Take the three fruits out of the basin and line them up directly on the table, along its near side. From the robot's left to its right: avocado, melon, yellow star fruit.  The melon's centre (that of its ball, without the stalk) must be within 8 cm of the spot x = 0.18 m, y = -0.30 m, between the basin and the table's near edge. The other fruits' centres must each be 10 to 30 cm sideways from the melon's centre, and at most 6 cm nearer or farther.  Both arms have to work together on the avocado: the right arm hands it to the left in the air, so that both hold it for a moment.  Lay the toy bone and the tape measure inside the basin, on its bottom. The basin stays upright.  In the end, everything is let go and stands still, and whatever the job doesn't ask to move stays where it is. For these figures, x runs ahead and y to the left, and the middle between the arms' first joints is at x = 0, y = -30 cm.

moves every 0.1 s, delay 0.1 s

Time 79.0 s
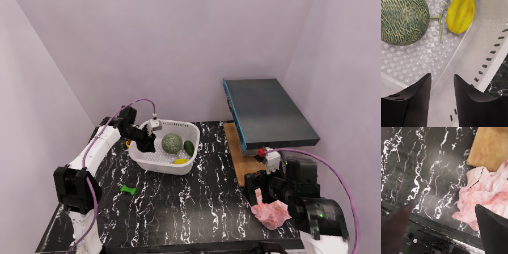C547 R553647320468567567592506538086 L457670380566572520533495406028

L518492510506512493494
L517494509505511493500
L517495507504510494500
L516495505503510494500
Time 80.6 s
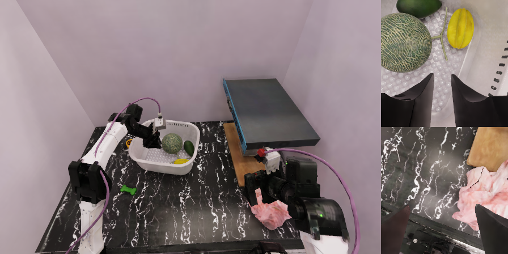C547 R553647320468567567592506538086 L464671386574566512516499401022

L500499502
L500499502
L499499502
L499499502
L499499502
L499499502
hold
L504513500501498500500
L509527499502497500500
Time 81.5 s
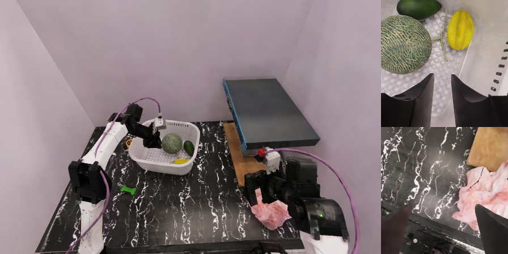C547 R553647320468567567592506538086 L465671386575565512516501401022

L512539496502496501500
L514536497504495501500
L514527505508494500500
L510516509510493500500
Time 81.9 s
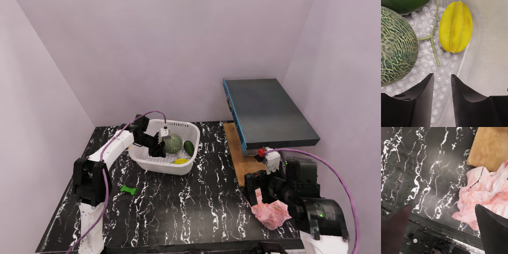C547 R553647320468567567592506538086 L469689382574567509516496401022

L508518512509493500500
L507521512507494500500
L506518510506495500500
L505521508504496501500
